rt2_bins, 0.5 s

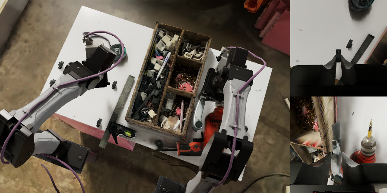R 358 -184 82, 8 27 -96, 5 -96 -27, 25. L 283 186 90, 40 15 -91, 40 -91 3, 10. Camera 55 -72 1112, 22 8 -97, 35 -94 0

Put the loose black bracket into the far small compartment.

0 128 127 129 128 129 127 255 162 106 139 129 119 99 255
